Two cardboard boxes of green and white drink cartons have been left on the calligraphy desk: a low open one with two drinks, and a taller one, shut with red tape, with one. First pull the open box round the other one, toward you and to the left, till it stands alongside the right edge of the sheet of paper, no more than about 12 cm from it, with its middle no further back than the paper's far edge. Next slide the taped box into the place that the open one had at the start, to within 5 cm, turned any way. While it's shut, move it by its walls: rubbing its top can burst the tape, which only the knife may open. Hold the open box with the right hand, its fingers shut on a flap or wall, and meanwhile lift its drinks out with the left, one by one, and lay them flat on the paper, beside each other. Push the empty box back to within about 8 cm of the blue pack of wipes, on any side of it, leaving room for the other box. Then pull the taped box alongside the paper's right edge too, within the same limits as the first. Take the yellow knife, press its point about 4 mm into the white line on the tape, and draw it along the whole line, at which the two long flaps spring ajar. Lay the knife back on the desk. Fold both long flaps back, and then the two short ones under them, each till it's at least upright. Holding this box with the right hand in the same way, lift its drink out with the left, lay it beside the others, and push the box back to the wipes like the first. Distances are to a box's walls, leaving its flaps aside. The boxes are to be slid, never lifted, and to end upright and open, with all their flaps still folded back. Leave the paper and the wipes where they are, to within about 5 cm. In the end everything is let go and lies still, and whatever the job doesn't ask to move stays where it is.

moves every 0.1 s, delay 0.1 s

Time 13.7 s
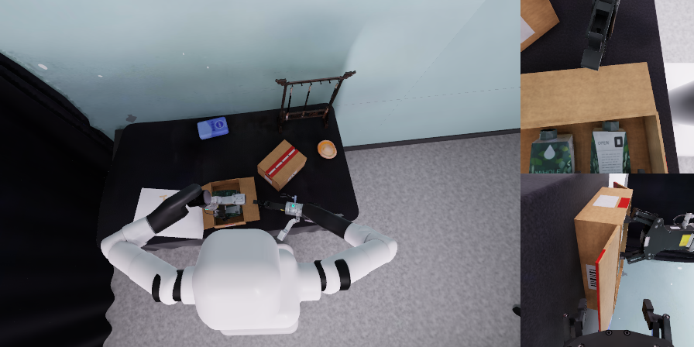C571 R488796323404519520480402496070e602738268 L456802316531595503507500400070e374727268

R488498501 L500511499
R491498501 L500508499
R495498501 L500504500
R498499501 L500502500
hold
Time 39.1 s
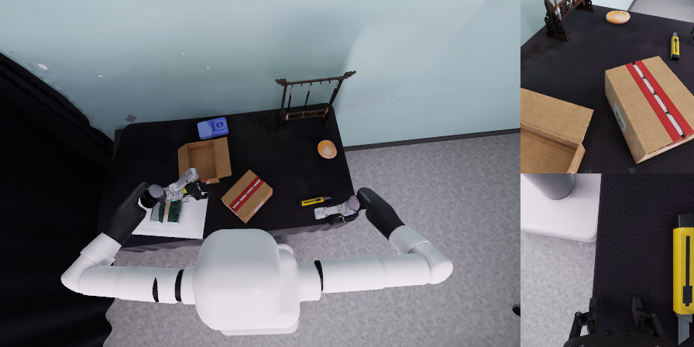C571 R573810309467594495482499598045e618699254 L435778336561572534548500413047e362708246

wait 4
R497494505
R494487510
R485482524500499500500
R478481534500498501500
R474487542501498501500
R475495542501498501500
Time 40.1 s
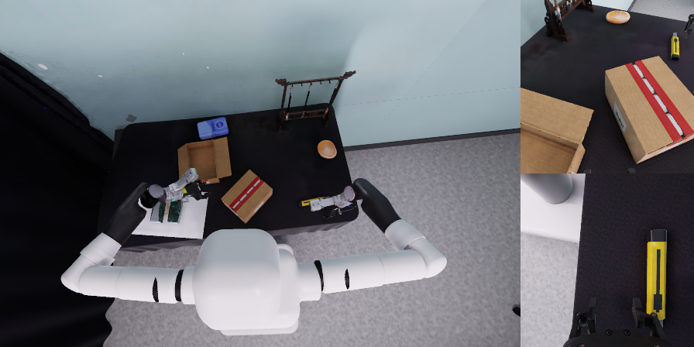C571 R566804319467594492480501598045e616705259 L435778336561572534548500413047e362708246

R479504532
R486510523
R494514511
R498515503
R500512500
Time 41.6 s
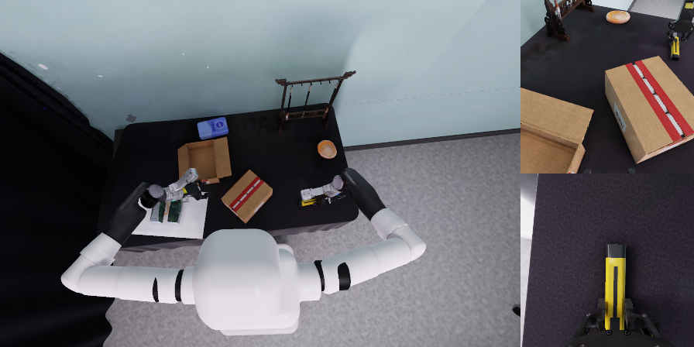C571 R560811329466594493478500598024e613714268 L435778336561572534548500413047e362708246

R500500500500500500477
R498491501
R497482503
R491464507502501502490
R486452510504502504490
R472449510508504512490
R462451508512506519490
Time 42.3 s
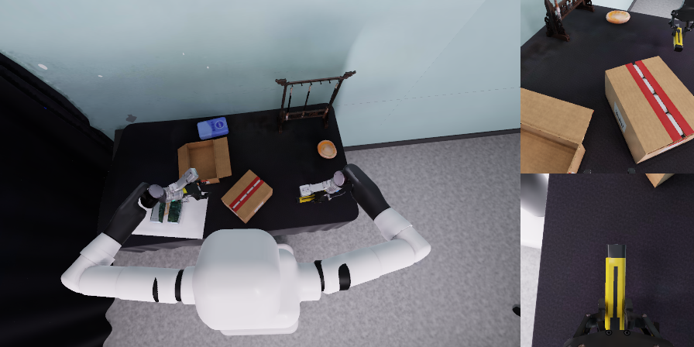C571 R554796331460592497481495598024e614710266 L435778336561572534548500413047e362708246

R459455503514506521490
R457458501514507522490
R455460500513507523490
R454460499513507524490
R451464500513507524490
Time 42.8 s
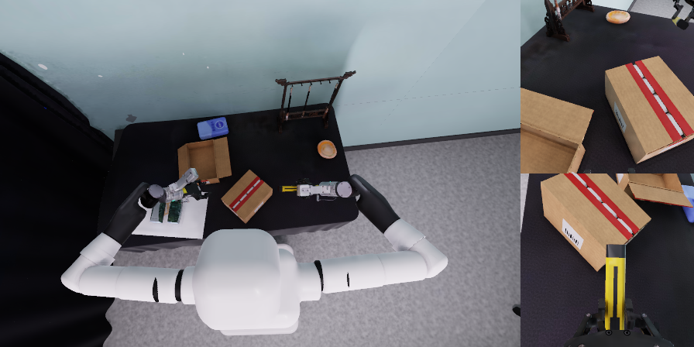C571 R529772335427564525502466594024e617702257 L435778336561572534548500413047e362708246

R449468502513507525490
R444476505514507526490
R440483507514507526490
R441493508512505525490
R445500512510505523490
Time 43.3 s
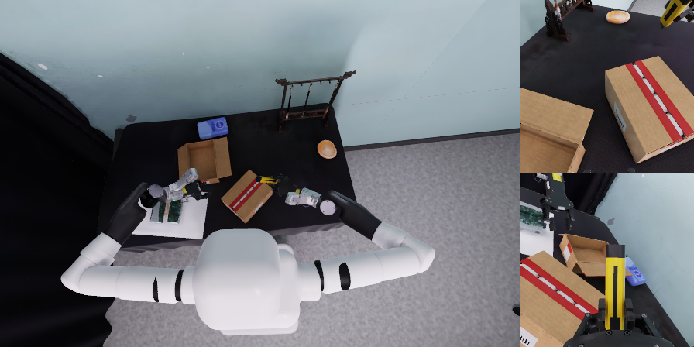C571 R499757340413510548537449578024e613715262 L435778336561572534548500413047e362708246

R456508512507505518490
R464511508506503514490
R480514505504502508490
R490515502501501504490e485521499
R497509502e493511497
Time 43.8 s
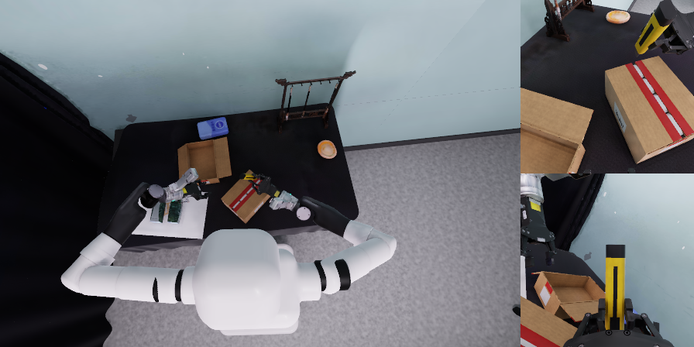C571 R485762343416487553552452570024e602737269 L435778336561572534548500413047e362708246

R499502501
hold
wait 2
R501504499
R502510498
R501512498
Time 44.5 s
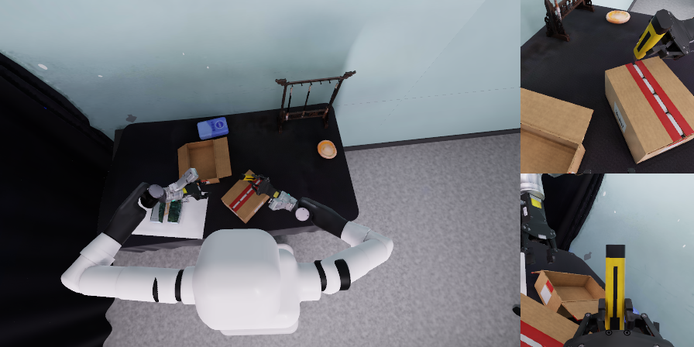C571 R485764343416486553552452570024e600740268 L435778336561572534548500413047e362708246

R498511497
R491506491
R485503484
R481501479
R481501479
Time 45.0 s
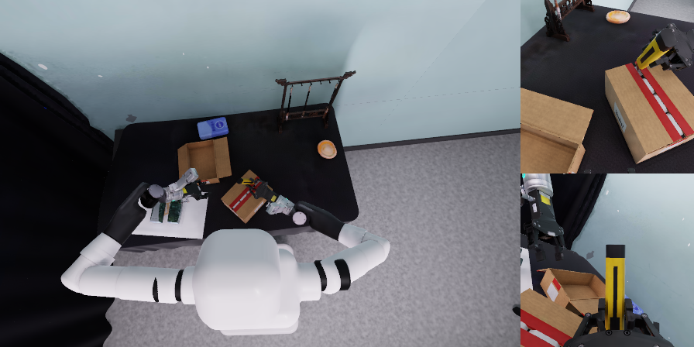C571 R480767338416487553552452570024e598742267 L435778336561572534548500413047e362708246

R481500479
R481500479
R480501478
R480501478
R480500479
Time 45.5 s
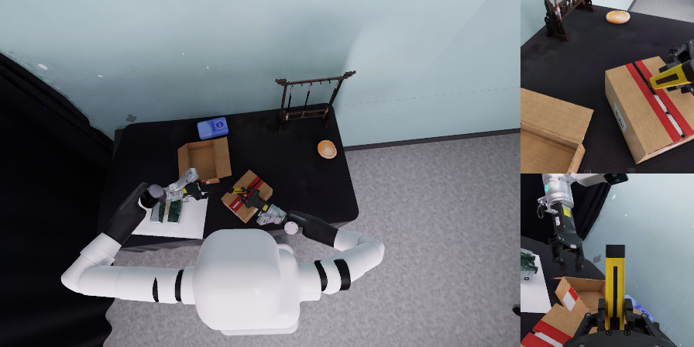C571 R471767328417487553553451570024e595746265 L435778336561572534548500413047e362708246

R480500479
R481500479
R481501478
R481501478
R480500478
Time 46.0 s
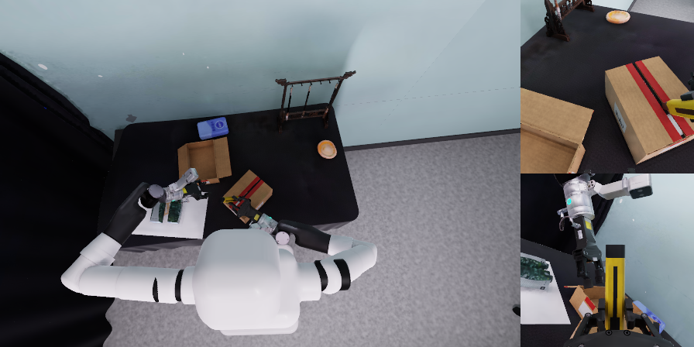C571 R462767318417486553553451570024e590751263 L435778336561572534548500413047e362708246

R480500479
R480500478
R483493481
R484485482
R488483487
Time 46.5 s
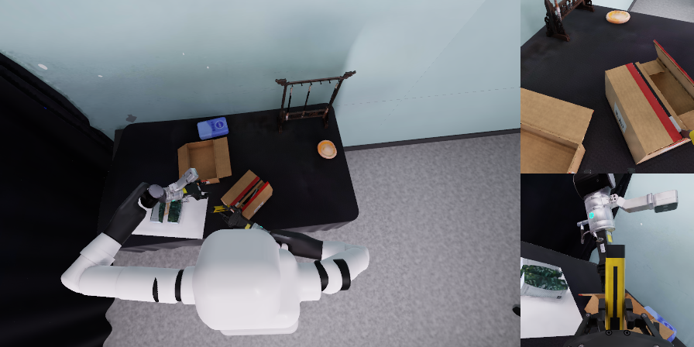C571 R453764308416487553552452570024e586755260 L435778336561572534548500413047e362708246

R492485491
R496492496
R498497498e499502495
R500500499e500501495
hold
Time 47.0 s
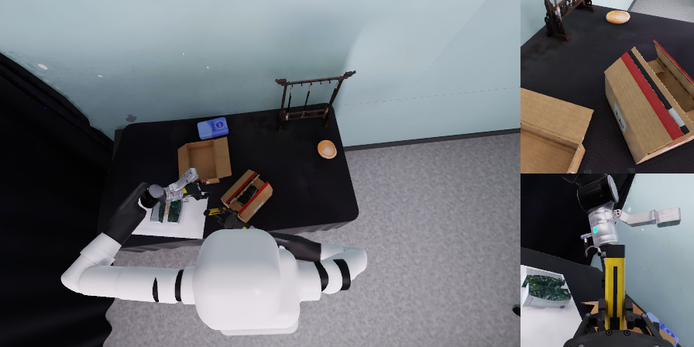C571 R451761306416487553552452570024e584757259 L435778336561572534548500413047e362708246

hold
hold
R500489500 L500500500500500500516
R500479500 L500500500500500500516
R506464506 L500500500500500500511
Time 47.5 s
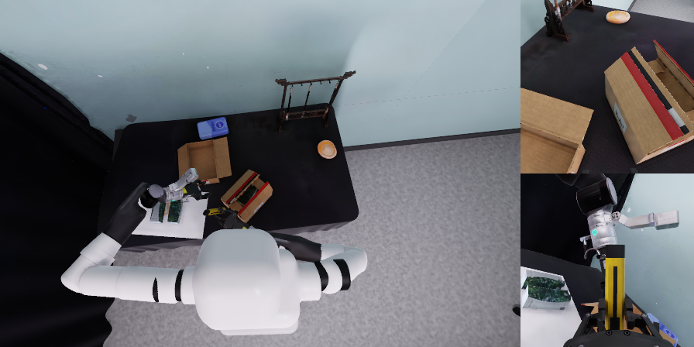C571 R451757306416487553552452571024e586755260 L435778336561572534548500413059e362708246

R511455511
R527471529
R541493543
R550506551499502496490
R551507551497502494490
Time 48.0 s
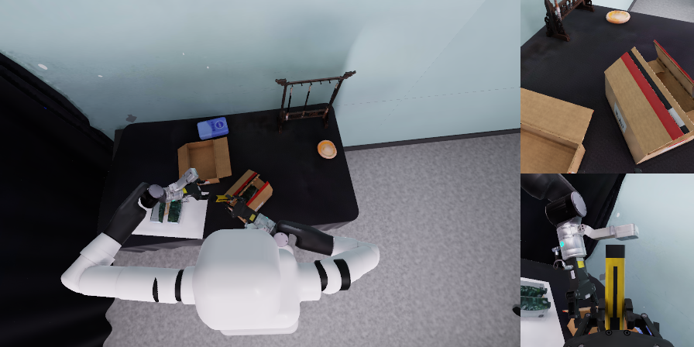C571 R465747321416488553552455572024e596745263 L435778336561572534548500413062e362708246

R552504548493502490490 L503498500499499500500
R554504547488502485490 L506497500
R556504541485502482490 L512493500500498499500
R559507537484503480490 L515491500499497499500
R560518525482503479490 L519488499499496499500
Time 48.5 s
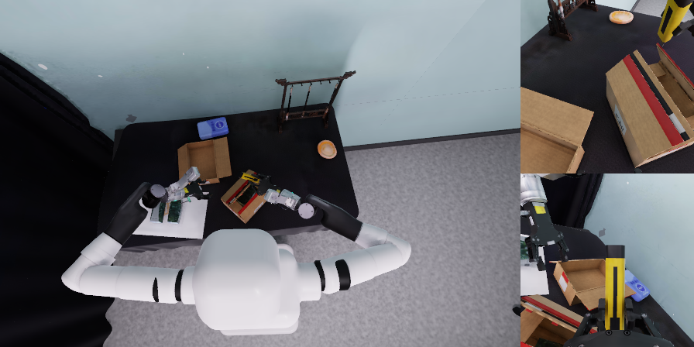C571 R491752342419525553542463583024e610724264 L437776336559573535552498415062e362709246

R560527515482503479490 L522486500499495499500
R558536504482503480490 L526485498498495500500
R555540497482504481490 L529483498498494499500
R552543492482504482490 L532485496499494499500
R551544490482503482490 L532489494498494499500
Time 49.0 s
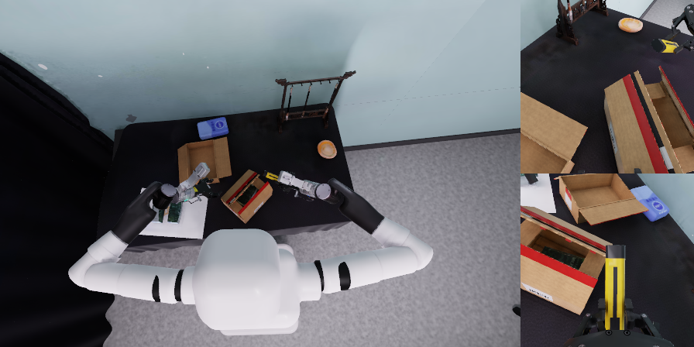C571 R519772342438568540535479591024e615711262 L448770336554575539563496422062e364714250

R551544490482503482490 L532493491498495499500
R550543491482503483490 L529495491499496499500
R544542490483502485490 L527498490498496498500
R540540491485503487490 L524500491498496499500
R530536491491502491490 L521500491498497499500e507509511
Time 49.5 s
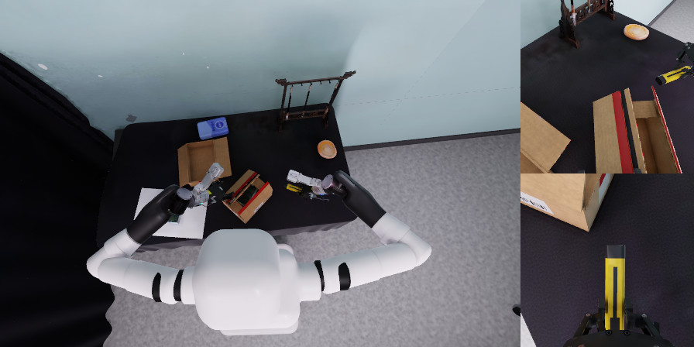C571 R544795336464592516535497594024e614712264 L461768333550576542571493430062e368724255

R522532491495501495490 L519499492499498499500e505503511
R515530490497500498490 L513499496500498500500
R512528490 L513499495
R508522493 L510499495499499499500
R505516496 L508500496e500496508
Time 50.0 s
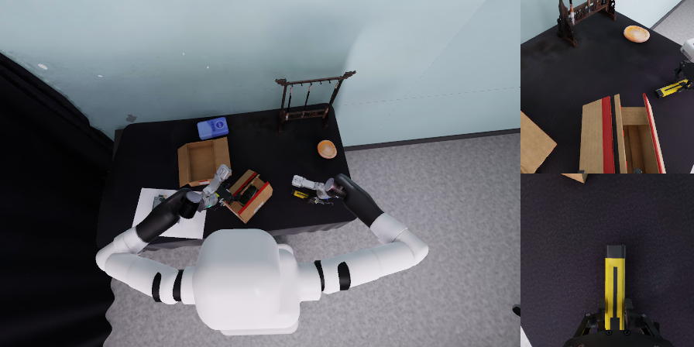C571 R552808333468594513535499594024e614714265 L467768331548576543574491433062e371728259

R501508499 L506500497e498493506
R500503499
hold
hold
hold
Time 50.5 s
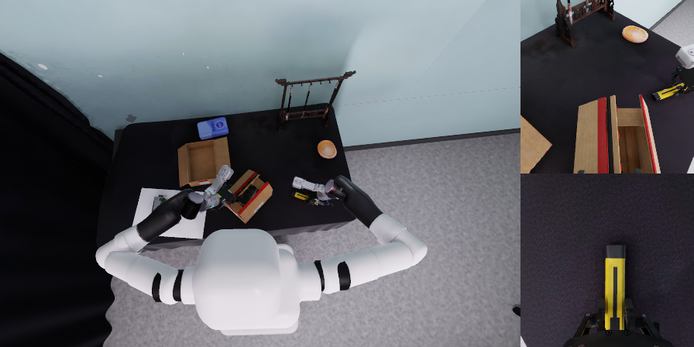C571 R552810333468594512535499594024e613715265 L469768330549576542573490433062e371727261

hold
R501501500500501500522
R501501500500501500522
R500500499500500500518
hold
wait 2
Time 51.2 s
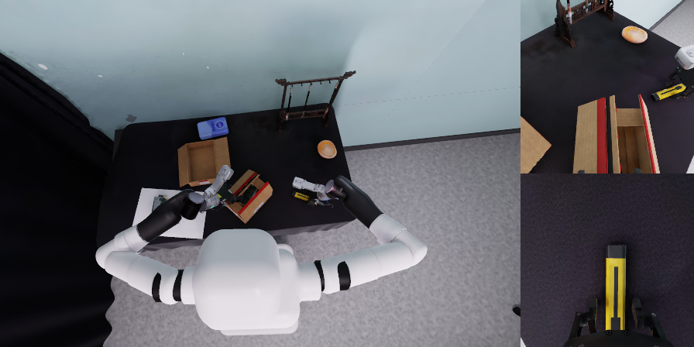C571 R552810333468594513536499593044e614714265 L469768330549576543573490433062e371727260

hold
R500490502 L500510500
R500481504 L500520500
R492463506502492504500 L500529497
R484451506504485506500 L500531497
R472449505508474510500 L495519502
R461452499509464514500 L490506507e496491501
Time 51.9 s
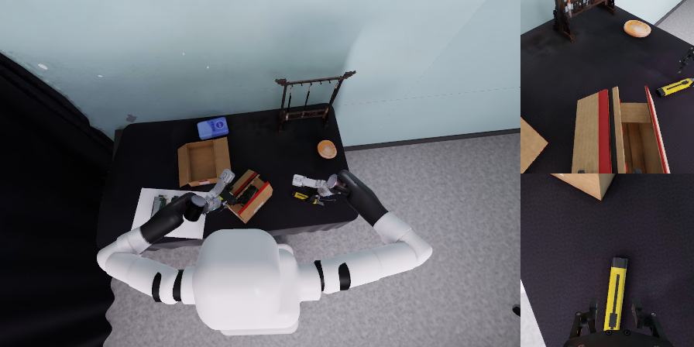C571 R544792333457590508513498599044e614712266 L469779330550576542573490432062e371727259

R459456496509461515500 L484491515e493484503
R457457498510461515500 L481483518
R453459498510461515500 L478482522
R450460498510461516500 L475484524
R443468498509467514500 L474489525
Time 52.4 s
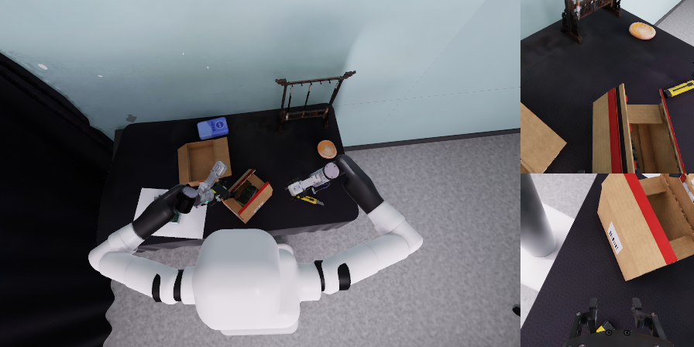C571 R522771328437575480446477581044e608716277 L460772338550576541573489432062e368721259

R437476497507473512500e470509547 L473493527
R435492496504483507500e470504542 L472500526
R437504498502493502500 L472504526
R449515496501497500500 L478496520
R461521496 L484484516
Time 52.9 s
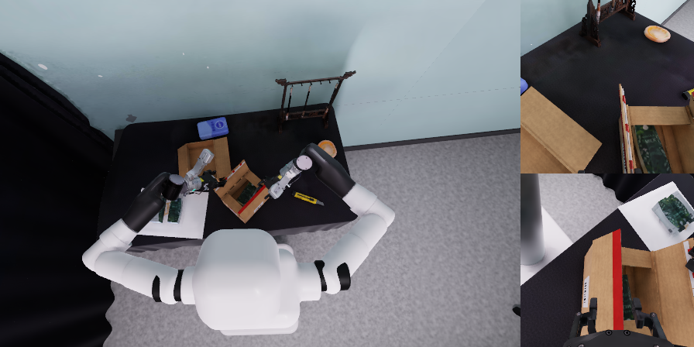C571 R491769326436570469431465563044e595721293 L448771349550576542573490432062e367717260

R482528496e490500510 L491480510e498488504
R496533494e498497504 L496482505e497488502
R514518489 L498491502
R522500482 L499497501
R525493478
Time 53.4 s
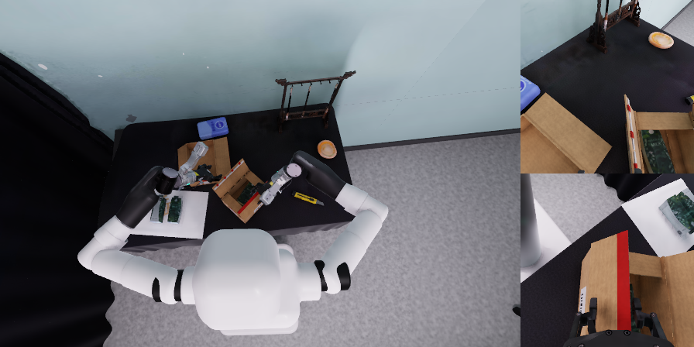C571 R491778321436570468431465563044e595721294 L445764351549576543573490433062e366713261

R526495476
R526500476e523483478
R525504477e521483478
R517489485
R508473493 Le499493501
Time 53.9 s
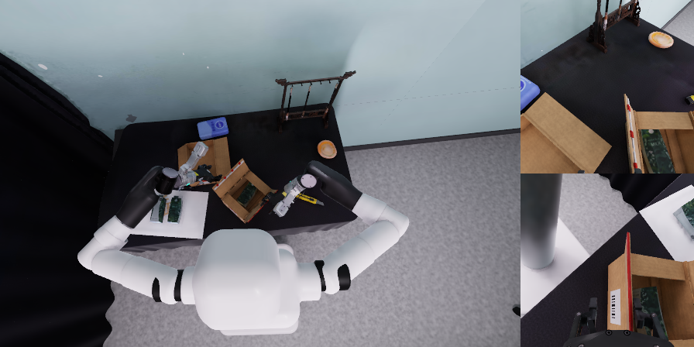C571 R503776311436570468430466563045e605715285 L445764351549576543573490433062e366713261

R502473500 Le498493501
R501481502
R500490501
R500496501
hold
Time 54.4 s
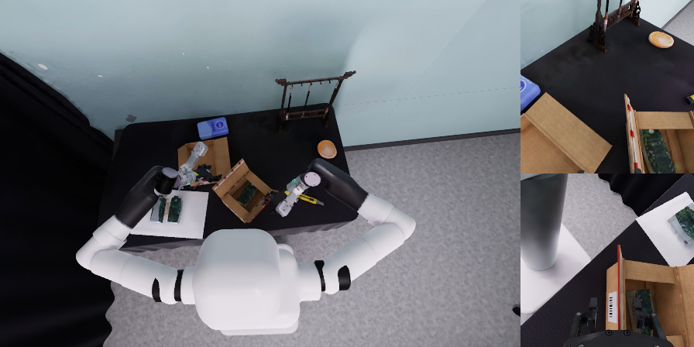C571 R503767311436570468430465563045e607711283 L445764351549576542573491433062e366712261

hold
hold
hold
hold
R493500507499502501460 L500500500500499500460
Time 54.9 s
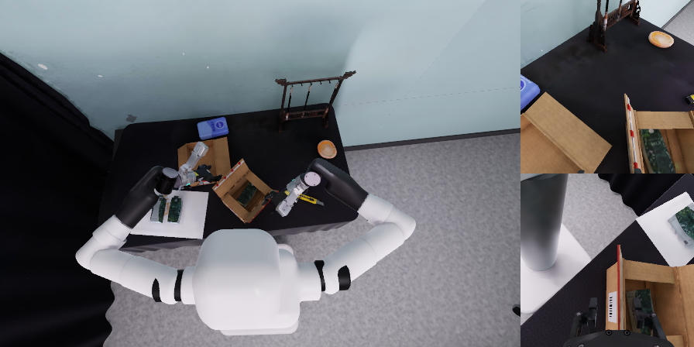C571 R503767311436570468430465563045e606712284 L445764351549576542573490433062e366712261

R486500514499505502460 L500500500500500500460
R473499528500509503469 L501500499500501500460
R464498537500512504489 L500500499500500500469
R456507538499512504500 L500500500500499500481
R452517537499511504500 L501500500500500500495
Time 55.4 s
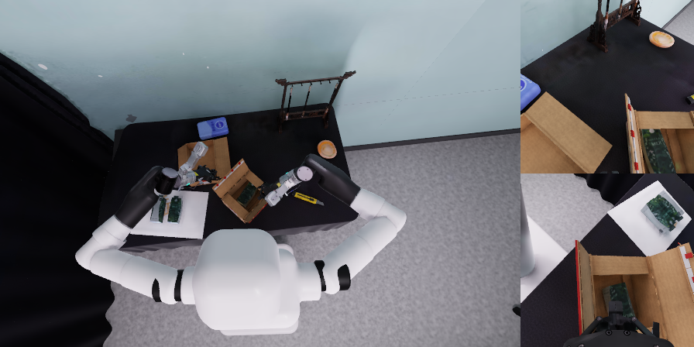C571 R489767325428566480445463575000e599717291 L445764352549576543574491433000e366712261

R456536521499507503500
R463550507
R470551494
R474544489 Le499494501
R479534485 Le499493501
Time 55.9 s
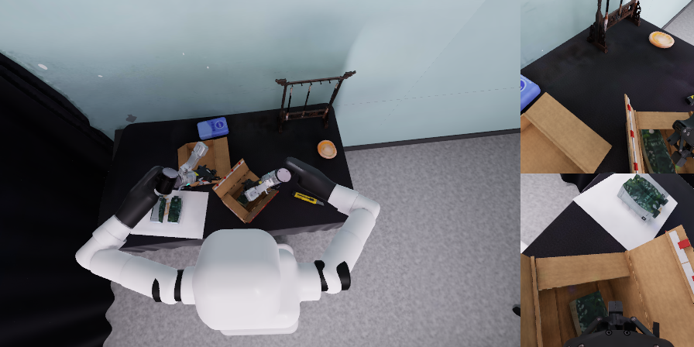C571 R471788330425564484451462578000e586727298 L446764351549576542573490433000e366711261

R483527482 L498499501
R487517485
R490511489
R491496491
R491486490
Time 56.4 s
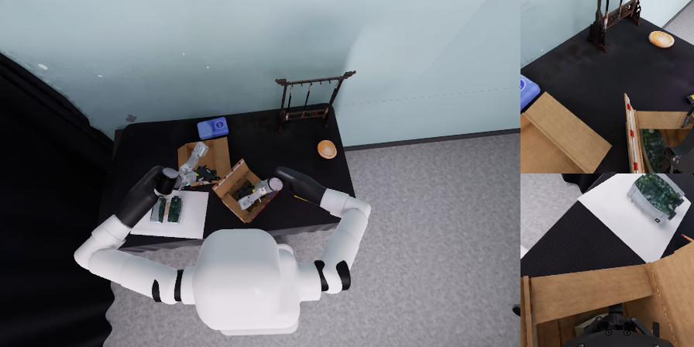C571 R465795324425565484451463579000e582731299 L445764351549576543573490433000e365710261

R489478488
R488477488
R484486483
R480495480
R482500480
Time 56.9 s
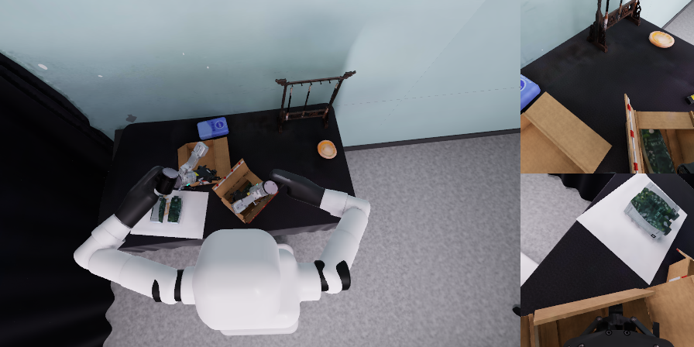C571 R458787318425565484451462579000e582731299 L445764351549576543573491433000e365710261

R486502483
R492502491
R496501495 Le499495501
R498501498 Le499495501
R499501498
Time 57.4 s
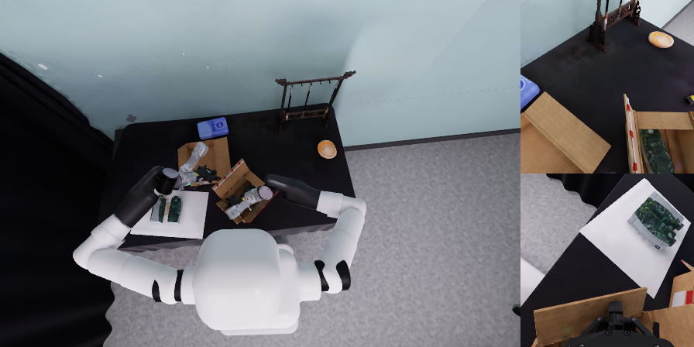C571 R455787314425564484451462578000e579732300 L445764351549576543573490433000e365709262

R499501498
R499501498
hold
hold
hold
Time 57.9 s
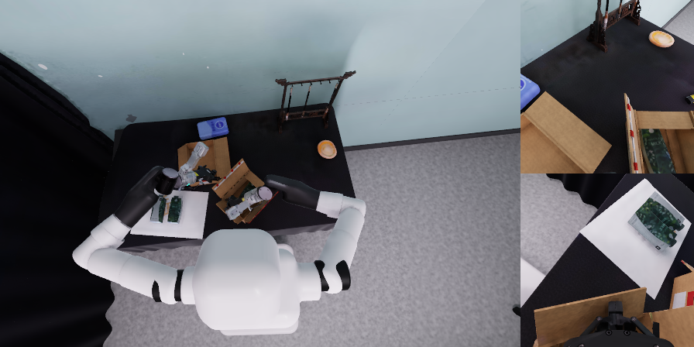C571 R455787313425564484450462578000e580732300 L445764351549576543573491433000e365709262

hold
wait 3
R506493504
R511487508
R523474518 L507501493
R532465523 L515502486502500501500
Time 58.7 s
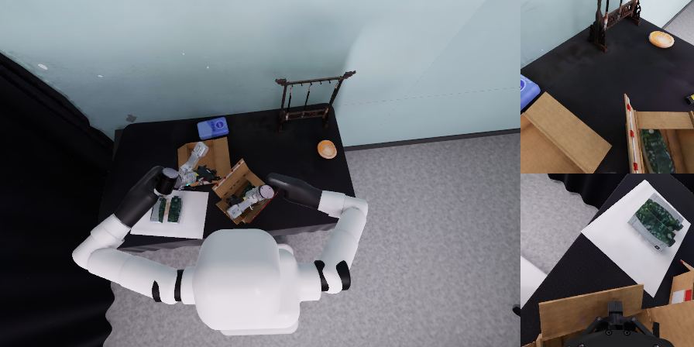C571 R459783315425564482450464578000e584729298 L446764351548576543574491433000e365709262

R544462522506500501500 L530505471503501501500
R552464516510498501500 L541507460504501501500
R559473505514497501500 L550512455504502501500
R562480498517497502500 L556517454503502500500
R560495489516496502500 L554533472501502499500
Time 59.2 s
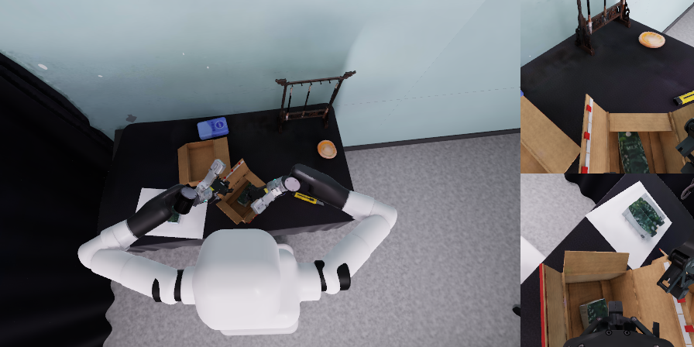C571 R485767320424564490447447567000e601717287 L465768335545573551575500434000e369716264

R556506486514497501500 L550546490500503499500
R546512486511498501500 L539550506
R538513487508498500500 L532548512
R527510490505499500500 L524539515
R519507494504500500500 L520532514
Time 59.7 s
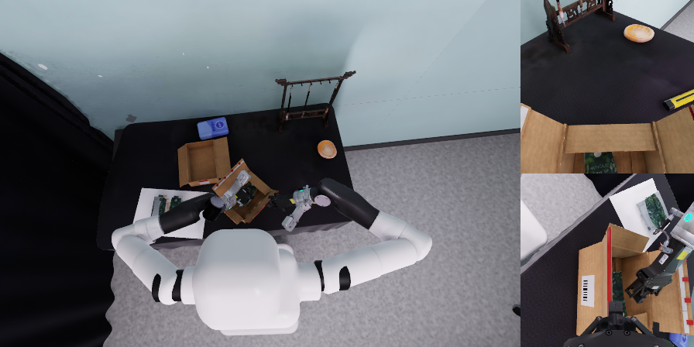C571 R505771314422563499446434551000e614707267 L484789339547573550573500432000e380731275

R510504497 L515521512
R504501499 L512515508
L510500507
L509488507
L511478512
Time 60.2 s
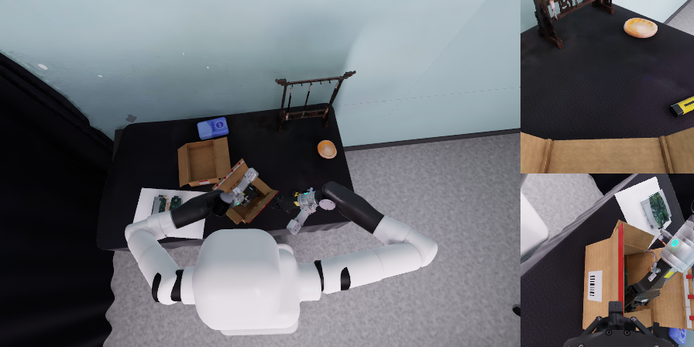C571 R507772313422563500446433550000e616705264 L489794344547573549573499432000e388735281

L513474514
L517482518
L521493522e523507514
L519499518e522508511
L515501514
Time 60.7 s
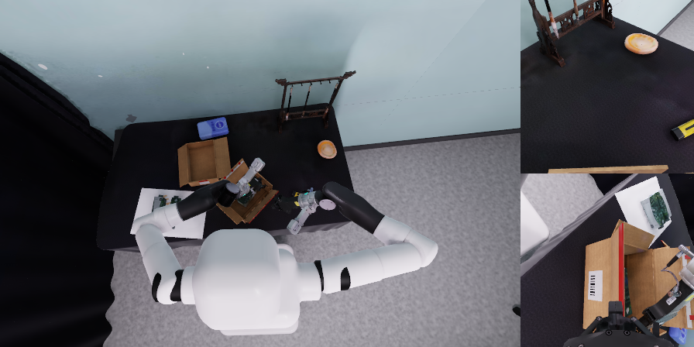C571 R508772313422563500446433550000e616705264 L497787352547573550573499432000e393735286

L502496502
L492489492
L479483478499500502500
L471480468497500503500
L466486464492500507500
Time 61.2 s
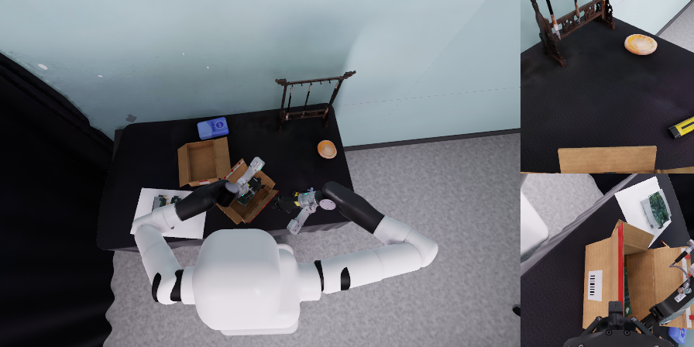C571 R508772313422563500446433550000e616705264 L491781345545575548574499432000e391734285

L464493463489500511500
L470497470490501510500
L476498477491501509500e489478505
L482499484494500507500e492476509
L487498492497500506500
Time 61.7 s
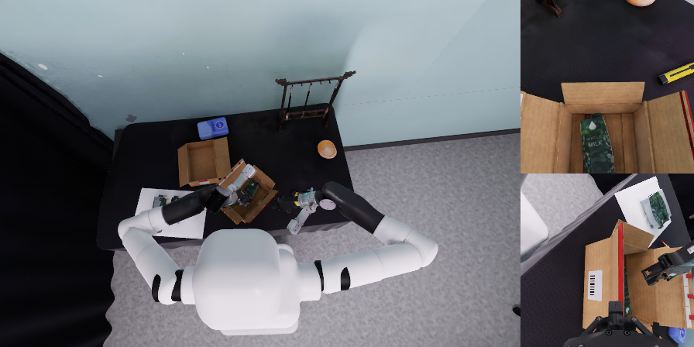C571 R508772313422563500446433550000e616705264 L477780330531589532574498432000e384728282

L494500495498500503500
hold
hold
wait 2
R499502501500500500540 L503500506501498501540
R499503502500499500540 L505500512502495502540
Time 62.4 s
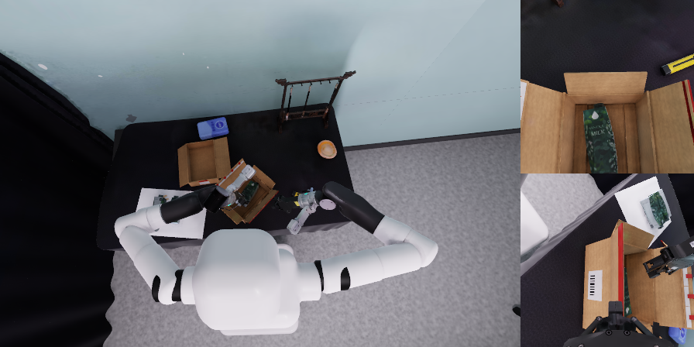C571 R508772313422563500446433550009e616705264 L475781329528591531575500434009e385724286

R498505503500499500540 L511502520504490504540
R497505503500500500526 L514504526505486506539e530490532
R495506503500500500513 L513514518503491504527e523489525
R495508503499500500505 L506521513502497503514
R495509503 L502529503
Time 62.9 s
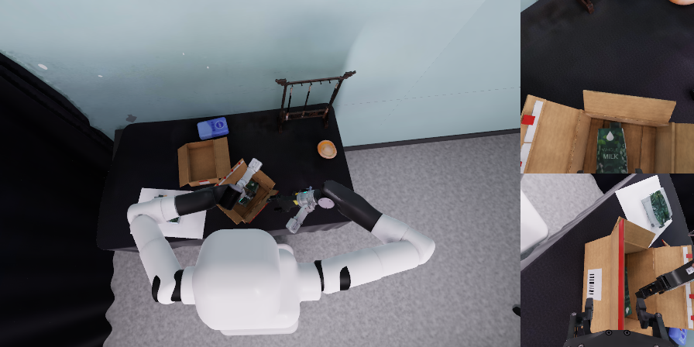C571 R506774315422563499445433550055e615707266 L479785339516590541584509447067e393723294

R495509504 L501530499
R494509505 L500531497e502505499
R493509505 L500530497e503504500
R494509504 L500526499
R494509503 L500524499
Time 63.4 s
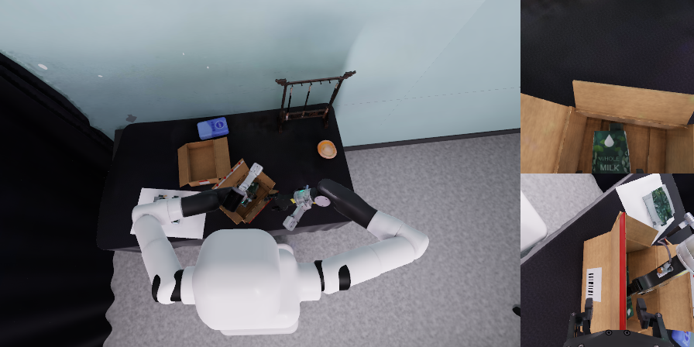C571 R504778318422563499445433550055e613710270 L480799339516590540584509447067e395727293

R496507502 L500519498
R496505502 L500515498
R498504501 L501508499
R499503500 L501504498
hold
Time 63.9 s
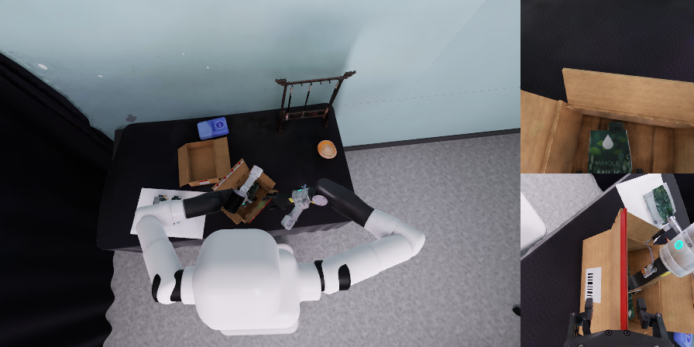C571 R503780319422563499445433550055e612712272 L479805339515590540584509447067e396729293

hold
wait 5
R500500500500500500460 L500500500500499500460
R500500500500500500460 L500500500500499500460
R500500500500500500460 L500500500500500499460
R500500500500500500477 L500500500500500499460
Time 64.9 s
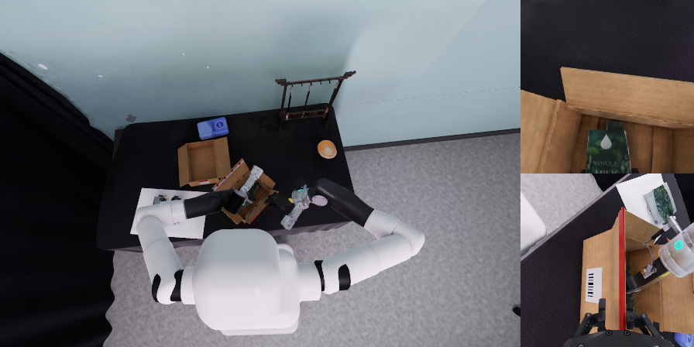C571 R503780318422563499445433550009e612712272 L480805339516590540584509447055e396729293

R500500500500500500492 L499500500500500500460
hold
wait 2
L499490499
L498480498
L499459498
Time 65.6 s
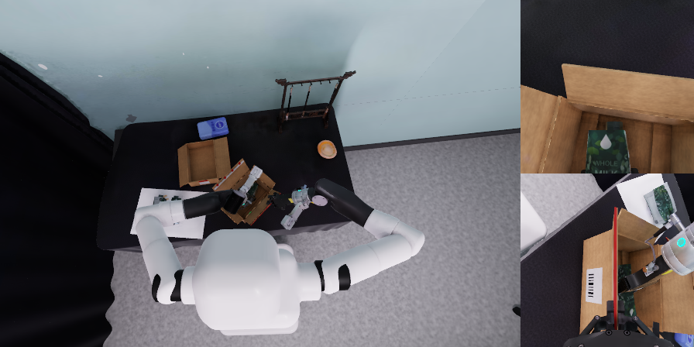C571 R503780318422563499445433550004e612712272 L479803337515591539584509447054e394727293

L498444498
L496434500
L492431502
L484431507503500499490e481448503
L477433510503500499490e476442497
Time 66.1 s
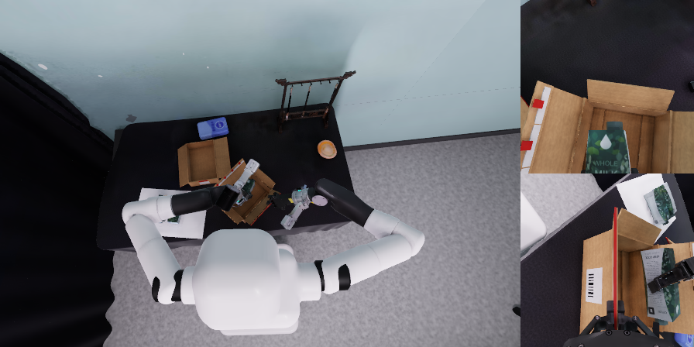C571 R503780318422563499445433550004e612712272 L475774334516592537584507447054e387715291

L459445513504498500490
L447459511504496500490
L438480508502494500490
L435492507501493500490e463483448
L432500504500492500490e468487445
